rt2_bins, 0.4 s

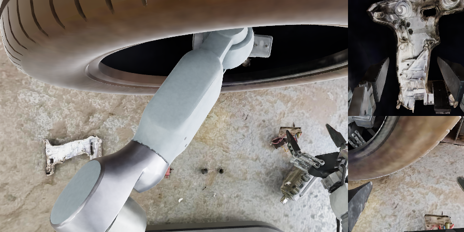R 304 -212 213, 81 11 -58, 13 -99 -2, 101. L 530 -62 70, 24 -28 -93, -96 5 -27, 62. Camera 304 201 849, 4 -16 -99, -1 -99 16

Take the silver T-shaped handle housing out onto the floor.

0 128 128 128 128 128 128 0 130 127 122 129 127 127 98
